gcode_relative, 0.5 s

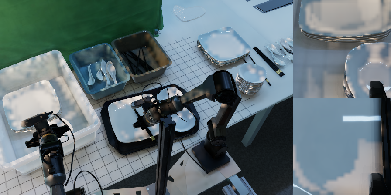R 202 -83 81, 45 0 -89, 2 -100 0, 36. L 237 300 239, 79 4 -62, 5 -100 0, 30. Camera -410 213 1142, 55 -27 -79, -44 -90 0

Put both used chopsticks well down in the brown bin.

T1 G91 G1 X-8.1 Y-2.2 Z-5.9 A0.6 B0.3 C-0.3 S34.9
T2 G91 G1 X0.0 Y0.0 Z0.0 A0.0 B0.0 C0.0 S29.6
